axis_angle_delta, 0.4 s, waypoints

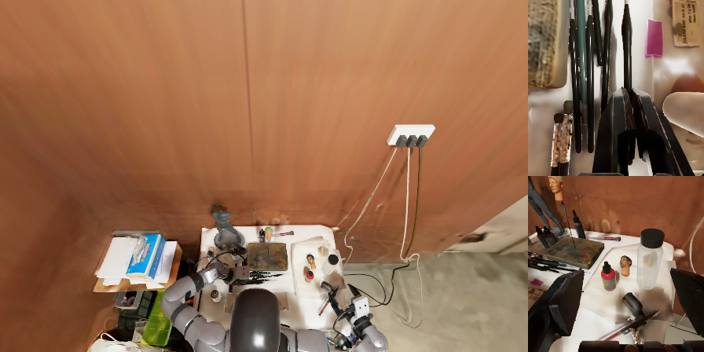R 171 -281 184, 90 37 -25, 37 -93 -6, 80. L 239 80 30, -5 -57 -82, -100 -4 9, 5. Camera -54 -10 1087, 65 1 -76, 1 -100 0

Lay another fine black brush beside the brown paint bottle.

right rotation: -0.01 -0.70 0.72 0.1
left position: 0.8 10.3 5.5; rotation: 0.00 0.06 1.00 26.4; gripper: 0.0
